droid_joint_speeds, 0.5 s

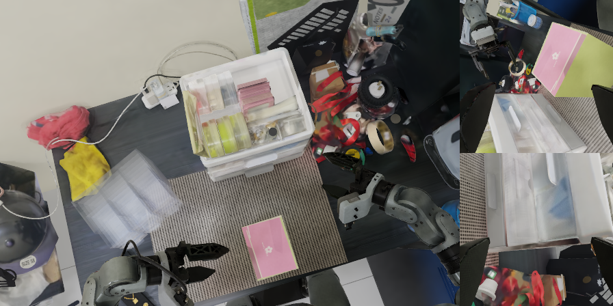R joints -5 -67 1 -13 1 -21 30, 288 -166 199, 63 64 -45, 63 -8 77, 80. L joints -38 90 -31 -7 -34 -65 -62, 176 97 267, -13 -88 -47, -36 48 -80, 81. Camera 196 25 1006, 22 -1 -97, -26 -96 -5

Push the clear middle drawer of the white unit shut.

[-0.01, 0.00, 0.01, 0.00, 0.00, 0.00, 0.00, 0.00, -0.01, -0.01, 0.00, 0.01, -0.01, 0.00, -0.02, 0.00]
